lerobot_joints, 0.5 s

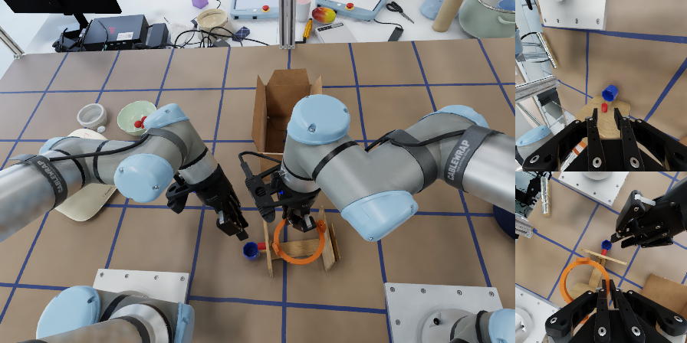R joints 126 -99 125 -117 -83 -82, 226 -9 171, -7 12 -99, 88 47 -1, 11. L joints -96 -79 -136 -79 64 -103, 212 99 120, -41 -40 -82, 86 13 -49, 36. Camera 1 -2 775, 49 10 -87, 6 -100 -8
{"right_j1.pos": 125.6, "right_j2.pos": -98.9, "right_j3.pos": 124.6, "right_j4.pos": -117.3, "right_j5.pos": -82.5, "right_j6.pos": -82.2, "right_grip.pos": 12, "left_j1.pos": -95.6, "left_j2.pos": -79.4, "left_j3.pos": -135.8, "left_j4.pos": -78.6, "left_j5.pos": 64.1, "left_j6.pos": -103.4, "left_grip.pos": 41}

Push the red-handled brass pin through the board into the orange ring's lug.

{"right_j1.pos": 125.6, "right_j2.pos": -98.9, "right_j3.pos": 124.6, "right_j4.pos": -117.3, "right_j5.pos": -82.5, "right_j6.pos": -82.2, "right_grip.pos": 0, "left_j1.pos": -99.6, "left_j2.pos": -82.4, "left_j3.pos": -137.6, "left_j4.pos": -72.1, "left_j5.pos": 62.5, "left_j6.pos": -107.6, "left_grip.pos": 41}
